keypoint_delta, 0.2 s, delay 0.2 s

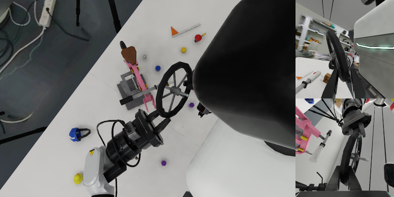R 131 585 141, -95 -28 -14, 31 -76 -58, 16. L 46 558 37, 69 -44 57, 45 -35 -82, 28. Camera 928, 0 99 16, 100 0 0

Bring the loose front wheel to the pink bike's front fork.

R500500500505488491495512509 L506496504498503504502499497
